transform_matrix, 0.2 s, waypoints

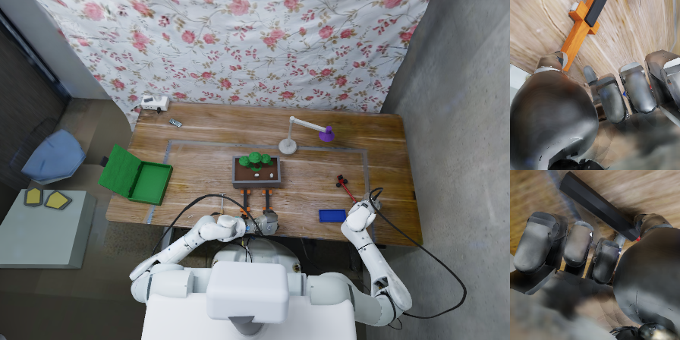R 450 -483 11, 26 23 -94, -46 88 9, 19, tips 33 -144 242, 31 -173 242, 29 -143 144, 51 -139 138, 63 -149 117. L 339 -53 50, 59 2 -81, 14 -99 8, 30, tips -44 149 229, -42 188 229, -14 157 133, 6 159 130, 24 168 117. Camera -83 -30 1392, 45 3 -89, 4 -100 -1
right matrix: -0.847 -0.463 0.262 0.450 -0.411 0.882 0.231 -0.483 -0.338 0.088 -0.937 0.011; gripper: 0.019; thumb: 0.033 -0.144 0.242; index: 0.031 -0.173 0.242; middle: 0.029 -0.143 0.144; ring: 0.051 -0.139 0.138; little: 0.063 -0.149 0.117
left matrix: 0.798 0.138 0.586 0.339 0.157 -0.987 0.018 -0.053 0.581 0.078 -0.810 0.050; gripper: 0.030; thumb: -0.044 0.149 0.229; index: -0.042 0.188 0.229; middle: -0.014 0.157 0.133; ring: 0.006 0.159 0.130; little: 0.024 0.168 0.117

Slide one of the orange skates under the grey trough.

right matrix: -0.812 -0.538 0.227 0.464 -0.493 0.840 0.226 -0.475 -0.312 0.072 -0.947 0.042; gripper: 0.000
left matrix: 0.796 0.142 0.588 0.339 0.158 -0.987 0.026 -0.053 0.585 0.072 -0.808 0.050; gripper: 0.031; index: -0.041 0.187 0.228
